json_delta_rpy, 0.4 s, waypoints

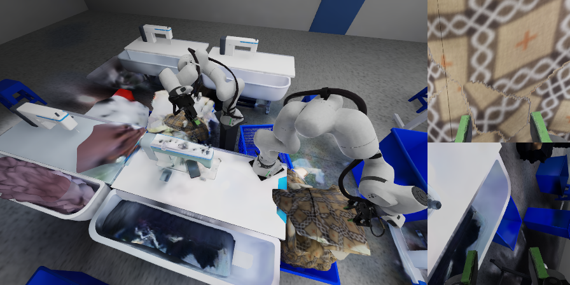R 397 38 431, -21 82 -53, -12 52 84, 50. L -175 757 176, 3 -5 -100, 52 85 -3, 55. Camera 562 629 1078, -25 -54 -80, -91 42 0

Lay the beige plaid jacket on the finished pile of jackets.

{"right": {"position": {"x": 0.1, "y": -0.1, "z": 0.1}, "rotation": {"roll": 0.1, "pitch": 0.0, "yaw": 0.1}, "grip": 0.56}, "left": {"position": {"x": 10.6, "y": -10.7, "z": 104.9}, "rotation": {"roll": 2.5, "pitch": 1.2, "yaw": 1.4}, "grip": 0.60}}
